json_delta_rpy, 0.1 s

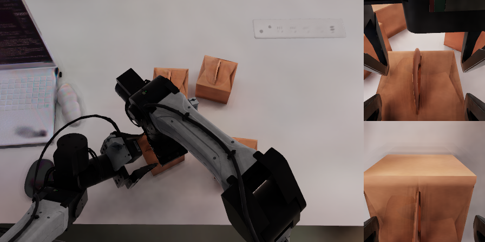R 278 23 105, -1 0 -100, -87 -50 1, 86. L 255 67 104, 46 -78 -42, -87 -50 -3, 77. Camera 58 -26 825, 36 0 -93, 1 -100 0

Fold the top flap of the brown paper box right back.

{"right": {"position": {"x": -0.2, "y": -0.2, "z": -1.6}}, "left": {"position": {"x": 0.5, "y": -0.3, "z": -2.3}, "rotation": {"roll": 0.2, "pitch": 0.5, "yaw": -0.1}, "grip": 0.78}}
